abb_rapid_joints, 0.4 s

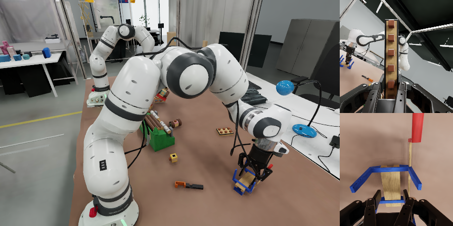R joints 1 31 -7 -107 -2 124 -20, 559 -603 53, -27 -9 -96, 29 -96 1, 56. L joints 2 37 -23 -107 -82 87 107, 460 87 292, -40 -89 22, -71 45 54, 32. Camera 53 -936 716, 30 79 -53, 93 -36 0
T_ROB_R: MoveAbsJ [1.4,30.8,-7.2,-107.3,-2.4,123.5,-20.0], vmax, fine, tool0;
T_ROB_R: g_MoveTo 55.9;
T_ROB_L: MoveAbsJ [2.0,37.5,-22.9,-107.1,-82.0,86.5,106.8], vmax, fine, tool0;
T_ROB_L: g_MoveTo 31.9;

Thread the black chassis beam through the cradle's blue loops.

T_ROB_R: MoveAbsJ [1.0,32.1,-6.8,-107.9,-2.0,126.9,-21.2], vmax, fine, tool0;
T_ROB_R: g_MoveTo 55.3;
T_ROB_L: g_MoveTo 0.2;
